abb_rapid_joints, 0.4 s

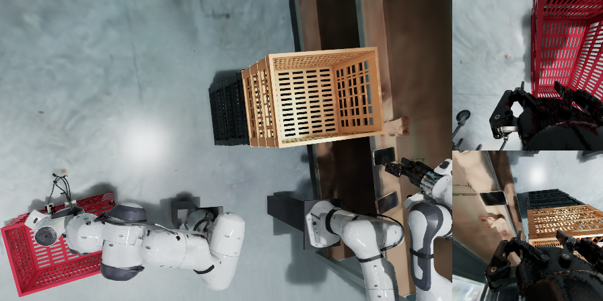R joints -5 -70 -6 -160 -1 110 -12, 286 -344 910, 35 3 -94, -4 100 2, 88. L joints 74 66 9 -100 -33 170 5, 33 903 306, -3 9 -100, -98 -21 1, 79. Camera 366 614 1901, -3 -30 -95, -1 -95 30
T_ROB_R: MoveAbsJ [-5.3,-69.9,-5.5,-159.7,-1.2,110.1,-11.7], vmax, fine, tool0;
T_ROB_R: g_MoveTo 87.8;
T_ROB_L: MoveAbsJ [74.1,66.2,8.6,-99.7,-32.6,169.7,4.9], vmax, fine, tool0;
T_ROB_L: g_MoveTo 79.1;

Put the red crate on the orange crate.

T_ROB_L: MoveAbsJ [75.6,72.9,7.2,-93.7,-32.7,170.9,4.7], vmax, fine, tool0;
T_ROB_L: g_MoveTo 71.4;
